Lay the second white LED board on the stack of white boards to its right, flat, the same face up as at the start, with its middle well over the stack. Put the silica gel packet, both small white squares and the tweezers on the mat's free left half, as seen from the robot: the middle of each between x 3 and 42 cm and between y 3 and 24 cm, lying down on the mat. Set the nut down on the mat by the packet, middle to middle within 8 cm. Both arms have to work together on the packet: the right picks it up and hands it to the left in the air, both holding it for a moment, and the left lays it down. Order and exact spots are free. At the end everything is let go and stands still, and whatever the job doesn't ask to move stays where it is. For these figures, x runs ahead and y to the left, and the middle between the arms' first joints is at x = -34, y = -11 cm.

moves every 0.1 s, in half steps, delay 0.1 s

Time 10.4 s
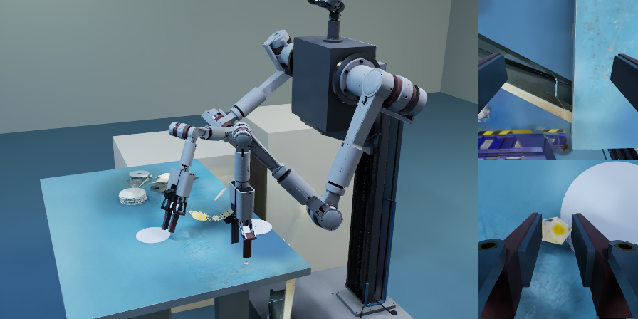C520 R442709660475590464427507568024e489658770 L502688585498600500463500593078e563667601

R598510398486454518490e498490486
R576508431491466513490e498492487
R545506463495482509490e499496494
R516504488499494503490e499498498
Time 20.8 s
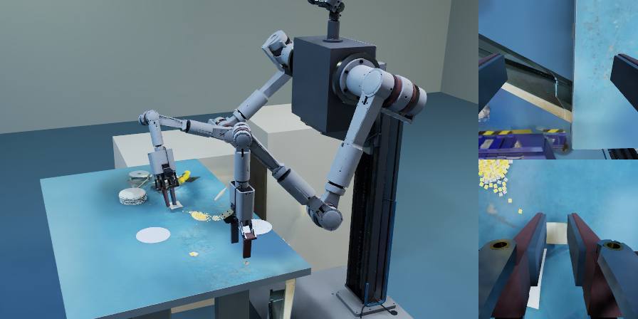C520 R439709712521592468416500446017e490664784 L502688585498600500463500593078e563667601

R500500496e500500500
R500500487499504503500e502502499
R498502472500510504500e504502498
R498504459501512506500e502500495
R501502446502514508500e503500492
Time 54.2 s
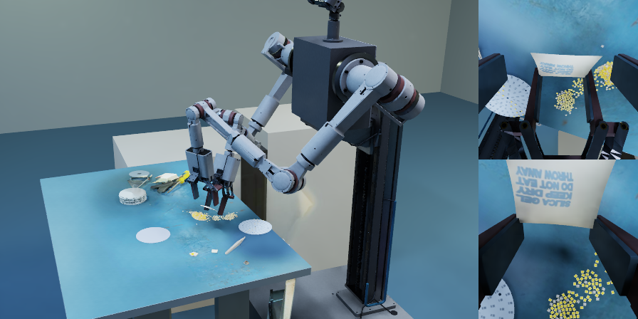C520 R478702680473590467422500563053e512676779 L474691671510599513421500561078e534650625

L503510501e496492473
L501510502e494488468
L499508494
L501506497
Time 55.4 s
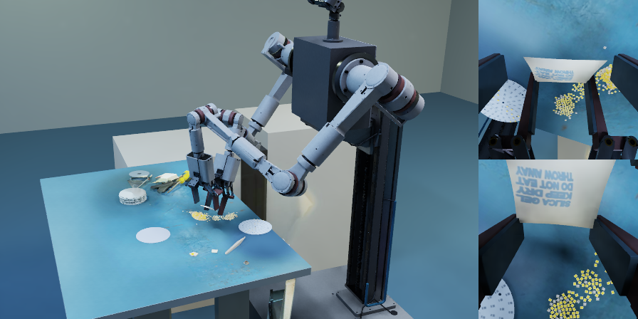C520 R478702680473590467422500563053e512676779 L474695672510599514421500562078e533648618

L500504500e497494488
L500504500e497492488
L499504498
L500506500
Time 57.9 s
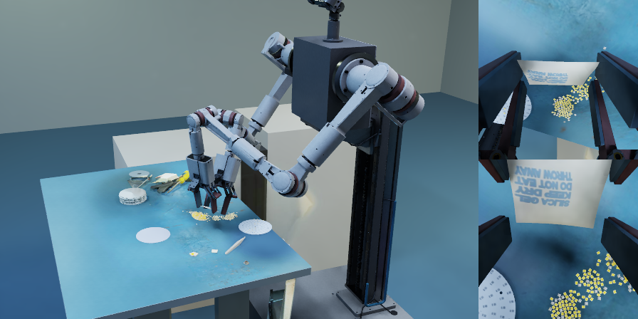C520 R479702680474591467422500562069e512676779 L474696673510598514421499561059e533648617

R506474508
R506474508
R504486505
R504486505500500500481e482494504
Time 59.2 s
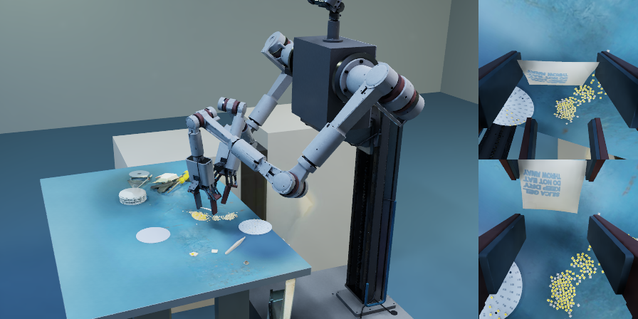C520 R481693683473590467422500562050e509674778 L474698670513598515421501561059e534648614

L512556348517492474490e526494419
L518552328525486477490e535494406
L523540330529482482490e539490409
L524524349528484489490e537486418
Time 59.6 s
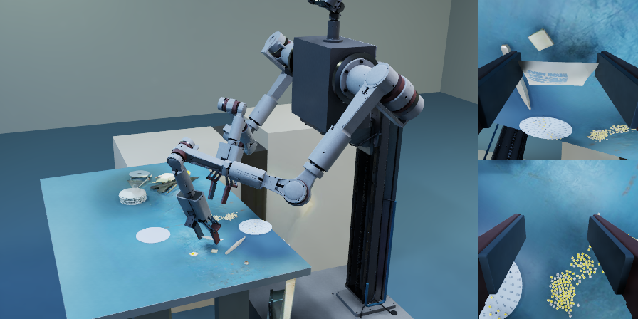C520 R481693683473590467422500562050e509674778 L478709638528591531418506557059e540647599

L520512382524484495490e530486437
L511506426514488498490e521492461
L504502471504496500490e508496485
hold
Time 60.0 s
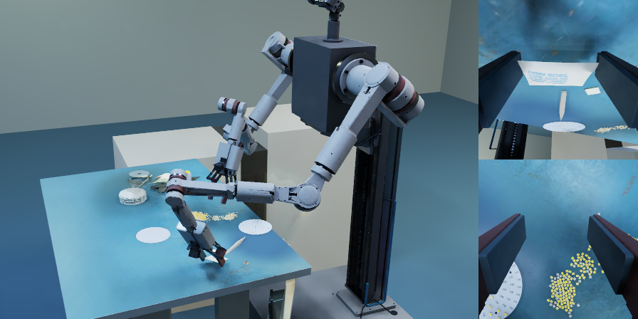C520 R481693683473590467422500562050e509674778 L482712616528584547413501550059e546645587

hold
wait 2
L500510500
L500518500
L502514499
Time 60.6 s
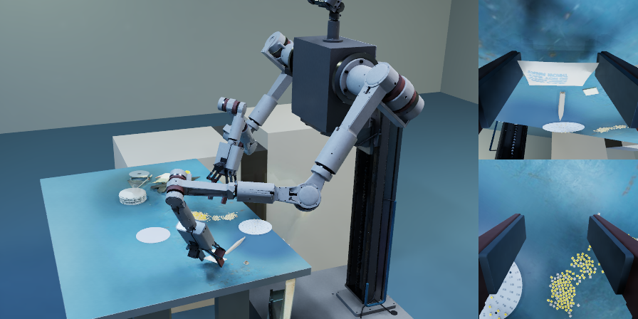C520 R481693683473590467422500562050e509674778 L481713616527584547413500550059e546645586

L500512500
L500512500
L500508500
L500504500
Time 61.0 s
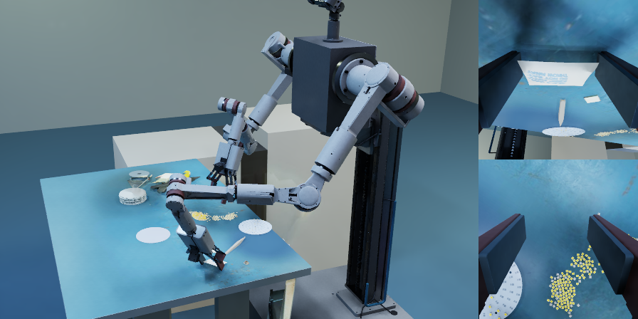C520 R481693683473590467422500562050e509674778 L481715616527584547413500550059e546646587

L500502500500500500517
L500502500500500500517
L500500500500500500513
hold
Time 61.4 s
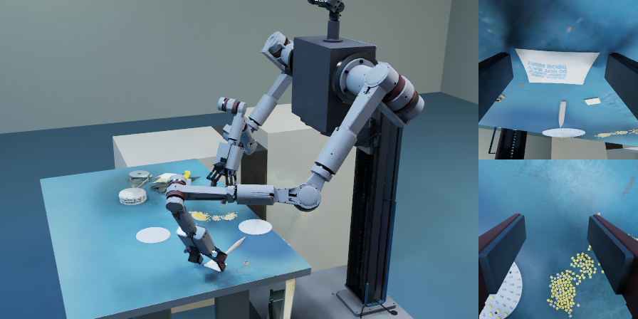C520 R481693683473590467422500562050e509674778 L481716616527584547413500550073e546646587

hold
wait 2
L500488500
L500476500
L500480500
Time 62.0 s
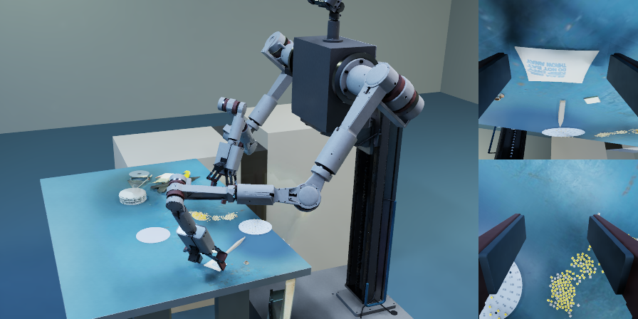C520 R481693683473590467422500562050e509674778 L481716616527584547413500550074e546646587

L500480500500500500488
L500476500500500500488
L497478499500500500491
L499488498
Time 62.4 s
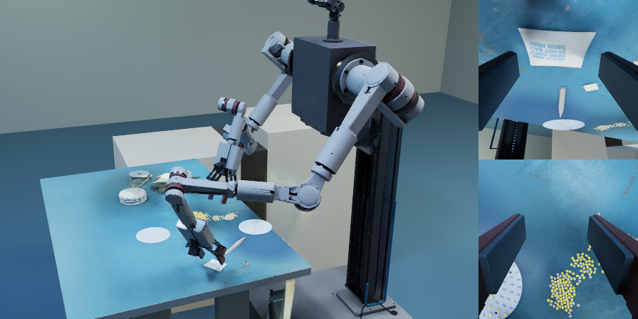C520 R481693683473590467422500562050e509674778 L481711617527584547413500550064e546645586

hold
hold
hold
L502502499497498499500e504502498
L505506491489496501500e510506493
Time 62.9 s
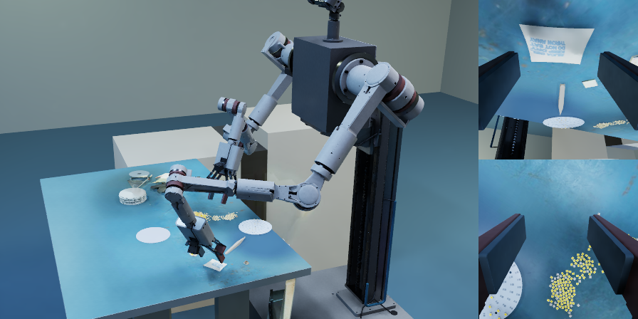C520 R481693683473590467422500562050e509674778 L481709617527584547413501549062e546645586

L511508481480494500500e518510487
L519512480471492500500e527514483
L523512483466490503500e534516479
L532512487463490506500e539518475
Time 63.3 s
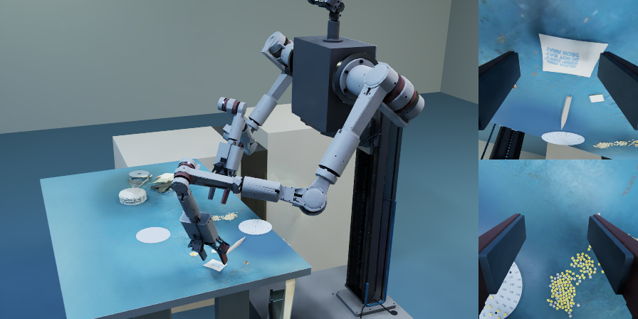C520 R481693683473590467422500562050e509674778 L484710613525591533410508544062e550647583

L538510495464490508500e545520474
L544506508468488511500e545518474
L547502520474488515500e547516473
L552496531479490517500e548516475
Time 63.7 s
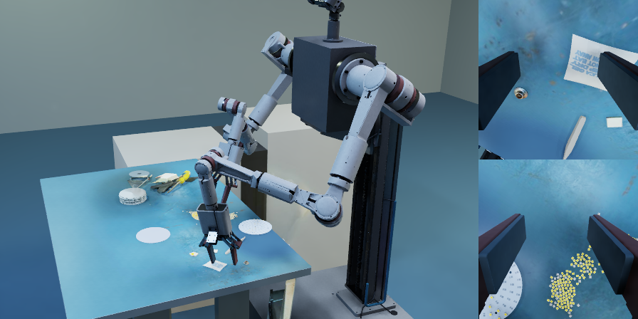C520 R481693683473590467422500562050e509674778 L491711613515598510406511532062e559650577

L556494538484490514500e543512479
L553490541491492513500e538510482
L548490537495492513500e534508484
L541492529498494510500e529506486
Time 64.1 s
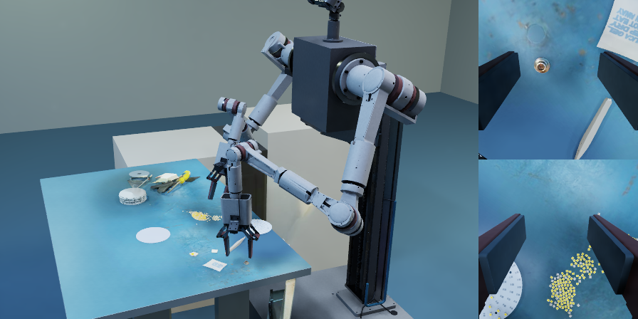C520 R481693683473590467422500562050e509674778 L502710620504600500403503523062e567653573

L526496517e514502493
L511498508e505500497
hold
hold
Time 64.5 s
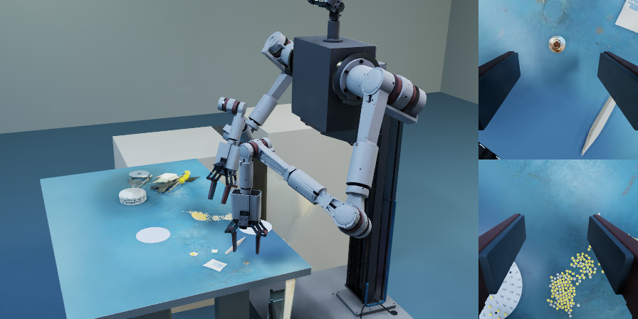C520 R481693683473590467422500562050e509674778 L506709624501600500402501522062e570653572

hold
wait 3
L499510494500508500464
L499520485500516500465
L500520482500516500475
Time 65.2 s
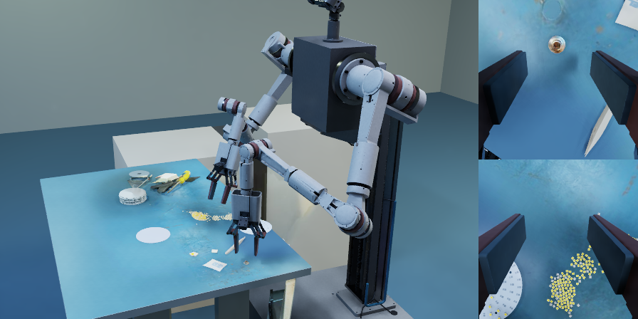C520 R481693683473590467422500562050e509674778 L506710623500600500403500526042e571654571

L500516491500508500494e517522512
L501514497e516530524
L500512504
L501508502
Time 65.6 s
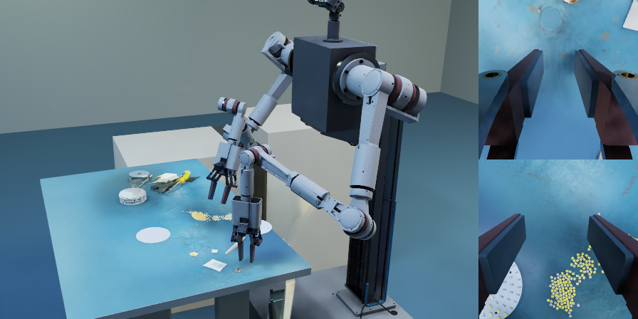C520 R481693683473590467422500562050e509674778 L506714621500600500405500531026e574656572

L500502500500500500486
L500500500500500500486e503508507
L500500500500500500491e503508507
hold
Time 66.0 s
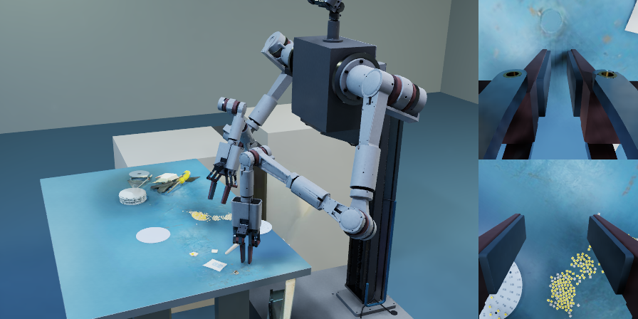C520 R481693683473590467422500562050e509674778 L506714621500600500405500531013e574657573

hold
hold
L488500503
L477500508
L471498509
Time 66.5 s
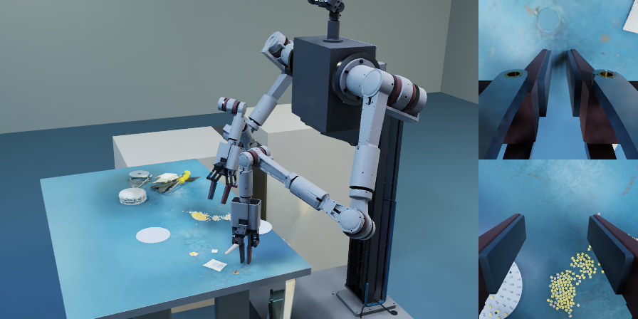C520 R481693683473590467422500562050e509674778 L505715621500600500405500531013e574657574

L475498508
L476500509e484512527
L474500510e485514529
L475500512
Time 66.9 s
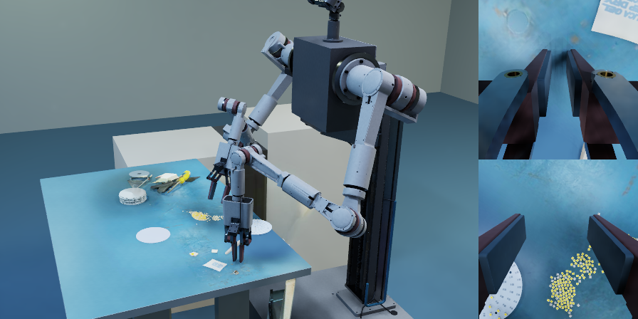C520 R481693683473590467422500562050e509674778 L499715624500600500405500531013e569658578

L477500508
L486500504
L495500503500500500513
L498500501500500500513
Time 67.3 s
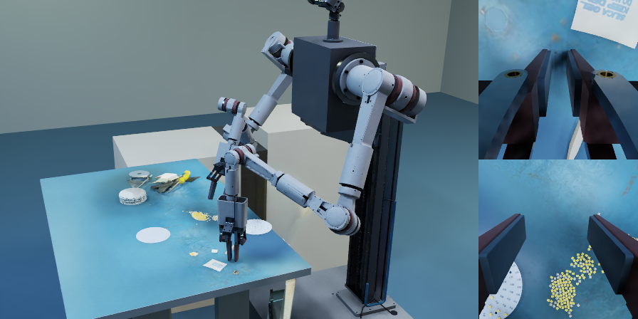C520 R481693683473590467422500562050e509674778 L496715625501600500405501531014e566658581

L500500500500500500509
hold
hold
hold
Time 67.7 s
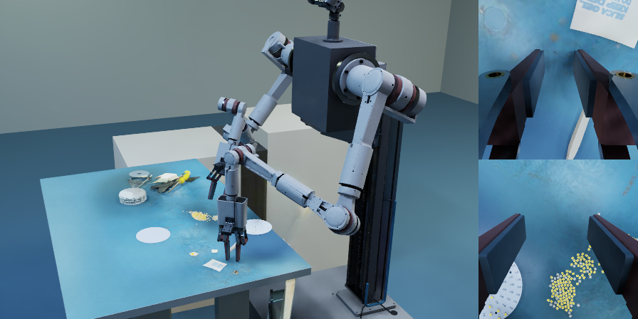C520 R481693683473590467422500562050e509674778 L496715625501600500405501531024e566658581

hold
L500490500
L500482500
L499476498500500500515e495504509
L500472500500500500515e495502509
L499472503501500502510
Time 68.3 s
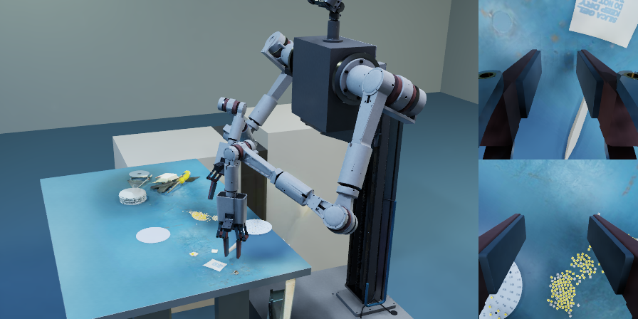C520 R481693683473590467422500562050e509674778 L495711624501600500405501531033e565658581

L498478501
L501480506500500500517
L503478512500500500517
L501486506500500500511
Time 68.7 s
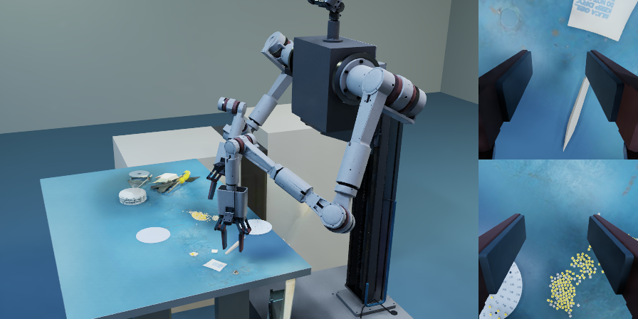C520 R481693683473590467422500562050e509674778 L496707625500600500405501531044e563658582

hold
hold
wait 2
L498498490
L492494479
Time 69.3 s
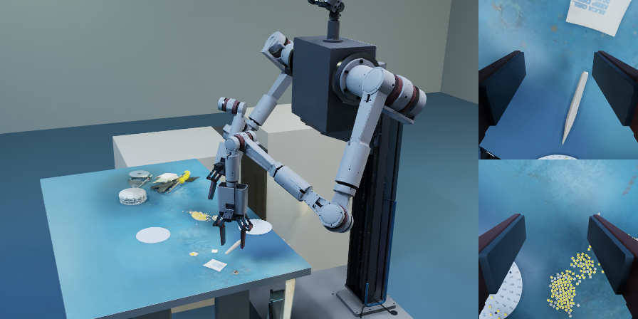C520 R481693683473590467422500562050e509674778 L496704626500600500405500531055e563657582

L491492476
L492492477
L495494480
L496494482
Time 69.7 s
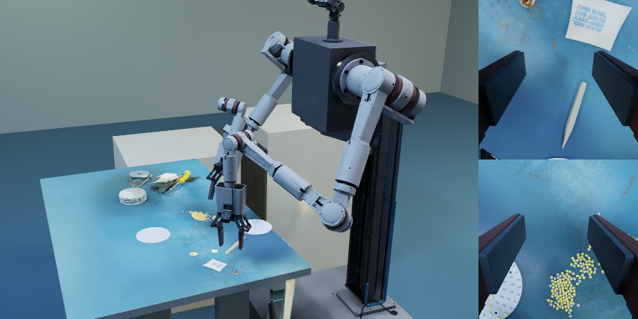C520 R481693683473590467422500562050e509674778 L494703622500600500405500531055e562656580

L495496485
L494496487500500500505
L496496486500500500505
L496496486
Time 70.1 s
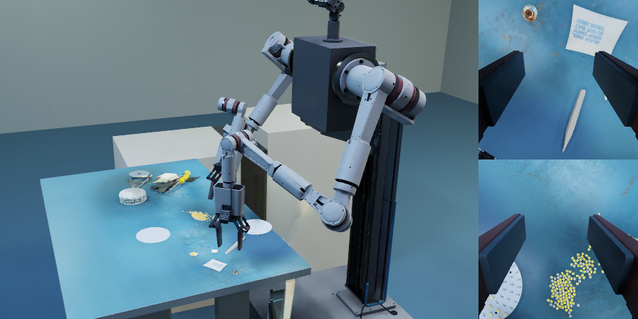C520 R481693683473590467422500562050e509674778 L493702618501600500405501531057e562654579

L497496488
L498496490
L497498493
L497498493
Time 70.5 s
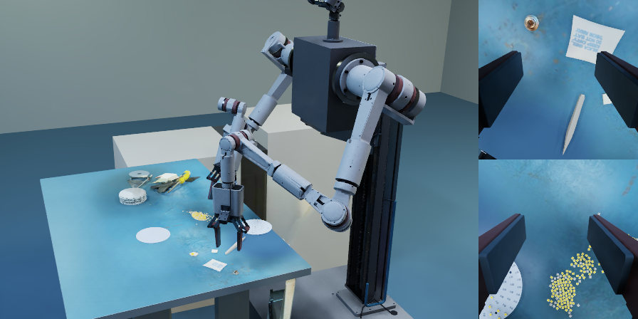C520 R481693683473590467422500562050e509674778 L493701616501600500405501531058e563653577

L498498492
L498498492
L497498495
L497498495
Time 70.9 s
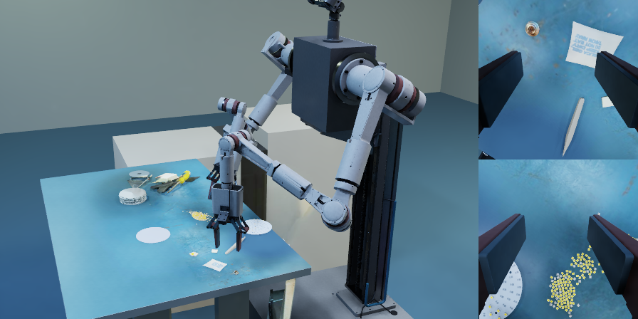C520 R481693683473590467422500562050e509674778 L492701615501600500405501531058e563653577

L499498494
L499498494
L498500496
L498498496
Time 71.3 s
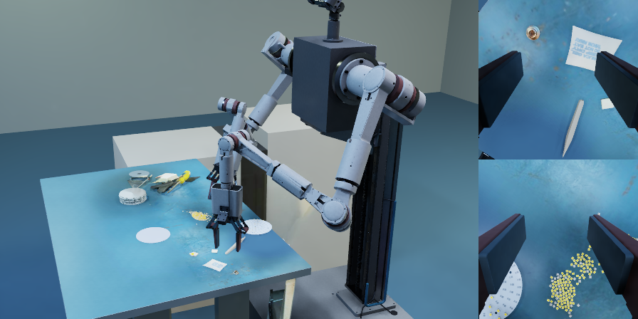C520 R481693683473590467422500562050e509674778 L492701614501600500405501531058e563652576

L497498495e502492490
L497498495
L499498494
L500498496
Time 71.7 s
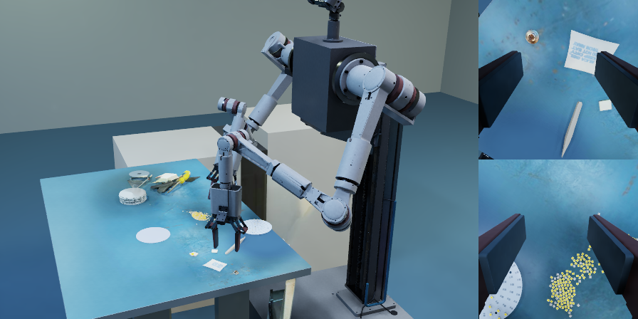C520 R481693683473590467422500562050e509674778 L491700613500600500405500531058e563651575

L500500496
L497500495
hold
hold
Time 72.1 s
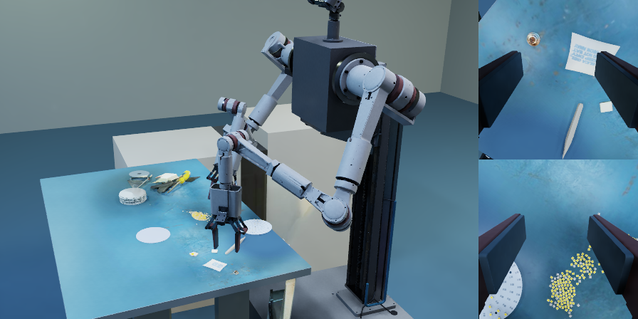C520 R481693683473590467422500562050e509674778 L491700612501600500405501531058e563651575

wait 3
Le502502499
L502502499500506500500e504504503
L502504499501514502500e504508505
L502504499501520502500e508512507
L504506500500524500500e507514510
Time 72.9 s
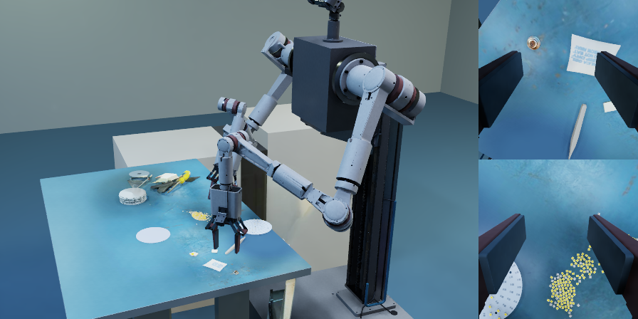C520 R481693683473590467422500562050e509674778 L491700611500600500408500539058e563652575

L504508500500528500500e509518514
L505510497500532500500e511520515
L508512498500534500500e514522516
L508512498501536502500e515524517
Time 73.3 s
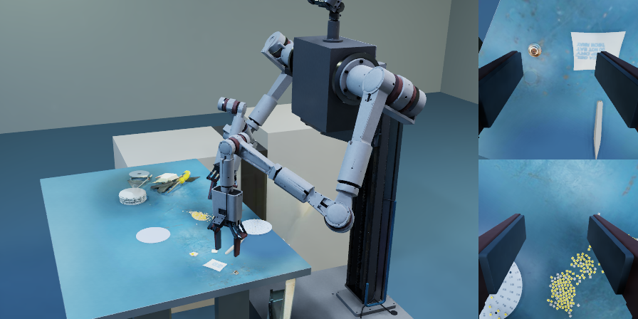C520 R481693683473590467422500562050e509674778 L492702611499600500419500559058e565655578

L510512498501538502500e516524519
L512514497500538500500e515522517
L512514497499538498500e513522518
L513514494499538498500e514522520
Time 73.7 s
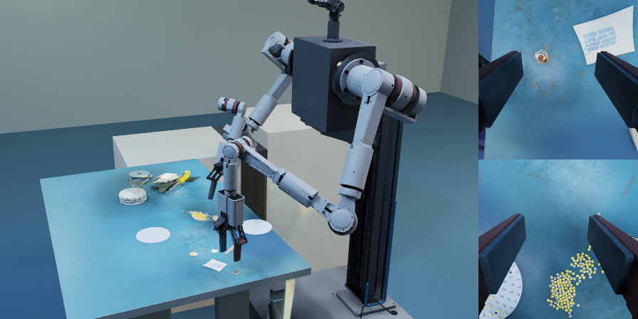C520 R481693683473590467422500562050e509674778 L494704610499600500438499578058e568660581

L513514494500536500500e518522518
L514512496500534500500e518520518
L514512496500530500500e515518517
L512512497502526499500e514516516
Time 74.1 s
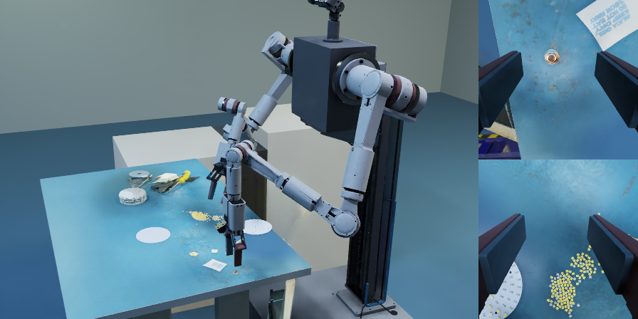C520 R481693683473590467422500562050e509674778 L497707608499600500466500594058e572665585

L512510497501524497500e510512513
L509508496499518498500e510510511
L507506497500512500500e508508507
L506504499500508500500e506506504
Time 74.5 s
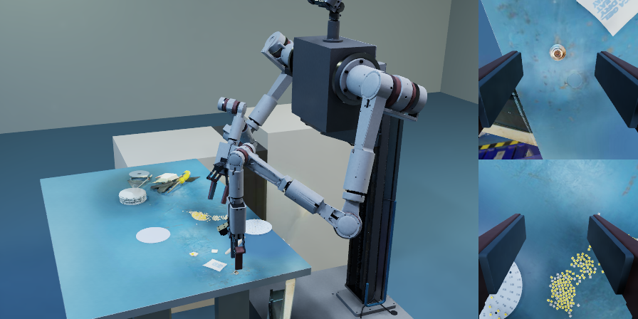C520 R481693683473590467422500562050e509674778 L499709607500600500481500598058e574667588

Le501502502
hold
hold
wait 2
L496512500500494500468
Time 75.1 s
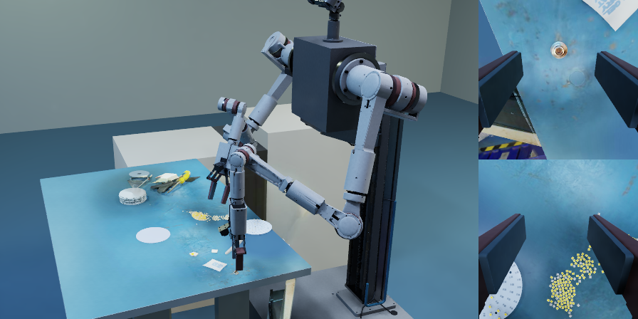C520 R481693683473590467422500562050e509674778 L499710607500600500484500599058e575668588

L493522499500488500468
L497518499500490500478
L500514500
L500514500
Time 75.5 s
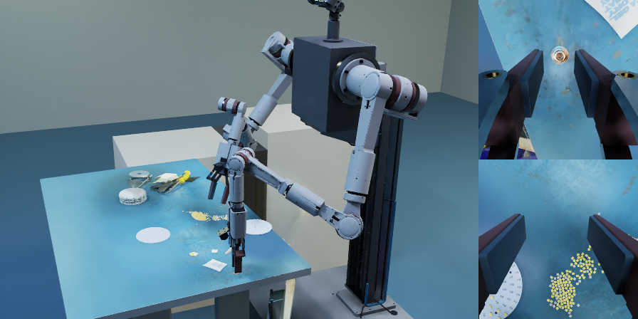C520 R481693683473590467422500562050e509674778 L499713607500600500478501598026e575669590

L500510500
L500506500
L500502500500500500486
L502500499500500500486
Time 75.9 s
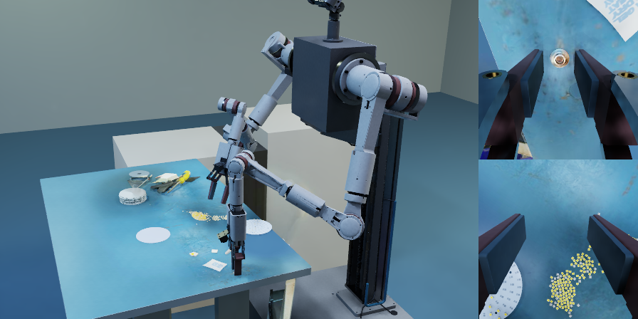C520 R481693683473590467422500562050e509674778 L499714607500600500478500597024e576669590

L500500500500500500491
hold
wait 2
L499500512
L495500522
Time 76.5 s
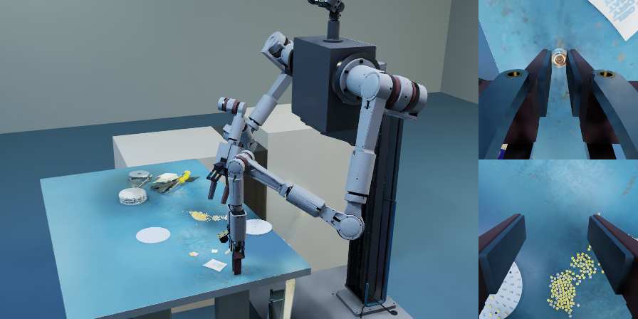C520 R481693683473590467422500562050e509674778 L499715607500600500477500597012e576669590

L493500528
L494500525
L494500525
L495500527
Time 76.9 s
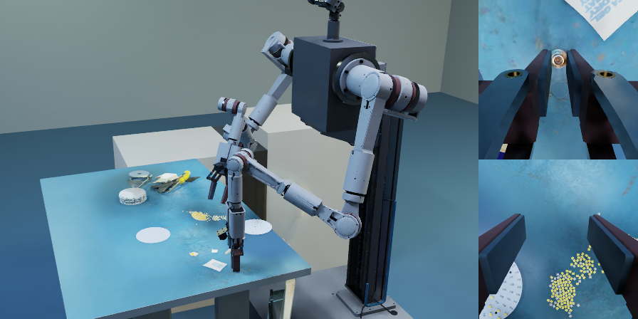C520 R481693683473590467422500562050e509674778 L498715612500600499477501597012e574670593

L495500527
L494500525
L496500515
L498500505500502500513
